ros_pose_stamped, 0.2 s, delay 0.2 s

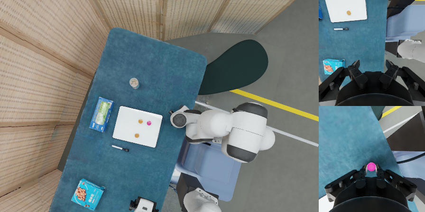R 287 -234 32, -2 -4 -100, -89 46 0, 28. L 322 252 300, -3 -1 -100, -100 -1 3, 85. Camera 395 -194 1417, 2 -6 -100, -95 -32 0
right_pose: {position: {x: 0.2868, y: -0.2341, z: 0.0321}, orientation: {x: 0.520, y: -0.854, z: 0.014, w: 0.020}}
right_gripper: {position: 0.0277}
left_pose: {position: {x: 0.3219, y: 0.2521, z: 0.3003}, orientation: {x: 0.710, y: -0.704, z: -0.007, w: 0.016}}
left_gripper: {position: 0.0849}

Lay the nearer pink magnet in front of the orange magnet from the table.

right_pose: {position: {x: 0.2856, y: -0.2323, z: 0.0553}, orientation: {x: 0.521, y: -0.853, z: 0.013, w: 0.021}}
right_gripper: {position: 0.0000}
